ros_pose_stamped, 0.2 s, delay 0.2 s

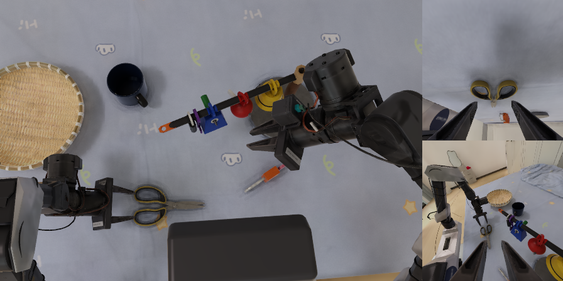R 325 -57 334, 6 72 -69, 92 -30 -24, 23. L 256 216 50, -3 -69 -72, 100 -6 1, 52. Camera 168 32 1002, 23 -2 -97, -8 -100 0
right_pose: {position: {x: 0.3249, y: -0.0567, z: 0.3344}, orientation: {x: -0.769, y: -0.502, z: -0.241, w: 0.313}}
right_gripper: {position: 0.0228}
left_pose: {position: {x: 0.2562, y: 0.2161, z: 0.0502}, orientation: {x: 0.676, y: 0.635, z: -0.268, w: 0.262}}
left_gripper: {position: 0.0515}

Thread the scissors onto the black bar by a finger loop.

right_pose: {position: {x: 0.3250, y: -0.0568, z: 0.3344}, orientation: {x: -0.769, y: -0.503, z: -0.241, w: 0.313}}
right_gripper: {position: 0.0230}
left_pose: {position: {x: 0.2566, y: 0.2060, z: 0.0371}, orientation: {x: 0.674, y: 0.627, z: -0.285, w: 0.267}}
left_gripper: {position: 0.0518}
